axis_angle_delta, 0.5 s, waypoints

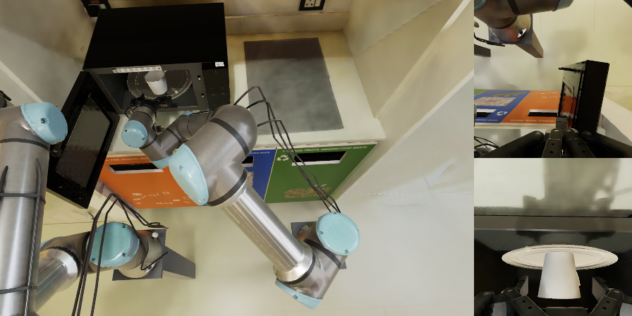R 587 275 134, 91 1 -42, -2 100 -1, 87. L 248 476 289, 8 0 -100, -2 100 0, 0. Camera -131 -36 921, 47 -1 -88, -4 -100 -2

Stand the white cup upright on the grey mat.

right position: 5.8 0.5 -2.0; rotation: -0.67 0.75 -0.02 0.2; gripper: 8.8
left position: 0.0 0.0 0.0; rotation: 0.12 -0.99 0.01 0.1; gripper: 0.0
